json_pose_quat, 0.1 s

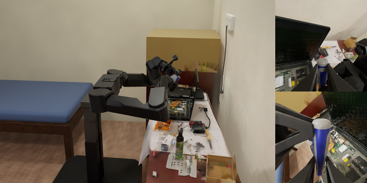R 507 107 218, 21 89 -41, 75 -42 -52, 20. L 533 128 271, 74 -54 -40, -34 -81 47, 17. Base. Camera 503 -1645 807, -12 93 -34, 99 12 0
{"right": {"position": [0.507, 0.107, 0.218], "rotation": [0.448, -0.784, -0.303, -0.307], "gripper": 0.020}, "left": {"position": [0.533, 0.128, 0.271], "rotation": [0.304, 0.835, -0.040, 0.457], "gripper": 0.017}, "base": [0.000, 0.000, 0.000]}

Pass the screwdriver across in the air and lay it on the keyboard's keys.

{"right": {"position": [0.505, 0.107, 0.220], "rotation": [0.451, -0.779, -0.306, -0.310], "gripper": 0.000}, "left": {"position": [0.533, 0.125, 0.265], "rotation": [0.306, 0.840, -0.041, 0.446], "gripper": 0.000}}
